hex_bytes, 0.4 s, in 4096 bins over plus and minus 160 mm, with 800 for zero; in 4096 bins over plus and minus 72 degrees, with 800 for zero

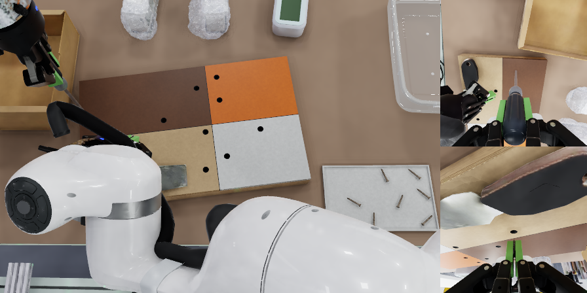R -190 781 290, 14 84 53, -96 -1 27, 5. L -286 616 352, 0 100 1, -27 0 96, 27. Camera 856, -3 94 34, 100 3 0

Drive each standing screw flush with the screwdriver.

85E80186A800800800FFF800800800800800800FFF
